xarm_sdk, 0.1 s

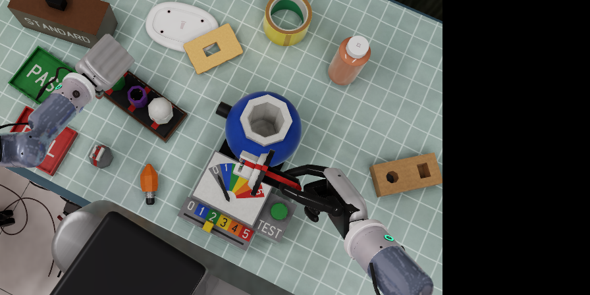R 392 -59 297, -4 100 0, 69 3 -72, 25, tips -13 73 144, -28 113 143, -27 76 81, -46 83 80, -63 89 75. L 465 344 53, 0 0 -100, 98 -17 0, 63, tips 14 52 146, 28 130 144, 26 80 79, 43 81 74, 61 89 69. Camera 230 -36 1109, 19 10 -98, 47 -88 0
right.set_servo_cartesian([392.4, -59.4, 296.5, -89.7, -43.9, 2.3])
right.set_gripper_position(211)
right.move_thumb(-12.5, 73.0, 144.2)
right.move_index(-28.1, 112.7, 142.6)
right.move_middle(-27.3, 76.4, 81.3)
right.move_ring(-45.9, 82.6, 79.6)
right.move_little(-63.5, 88.9, 74.8)
left.set_servo_cartesian([465.4, 343.8, 53.4, -180.0, -0.1, 80.0])
left.set_gripper_position(530)
left.move_thumb(13.8, 51.7, 146.2)
left.move_index(27.9, 130.1, 144.1)
left.move_middle(25.9, 79.6, 79.0)
left.move_ring(43.2, 81.5, 74.2)
left.move_little(61.1, 89.0, 69.1)

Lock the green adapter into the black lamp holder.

right.set_servo_cartesian([392.6, -59.3, 296.7, -89.7, -43.9, 2.3])
right.set_gripper_position(0)
right.move_thumb(-12.6, 72.3, 144.5)
right.move_index(-28.1, 112.1, 142.4)
left.set_servo_cartesian([464.4, 344.0, 50.3, -179.8, -0.1, 79.9])
left.set_gripper_position(180)
left.move_thumb(13.3, 64.5, 143.9)
left.move_index(28.3, 118.4, 141.6)
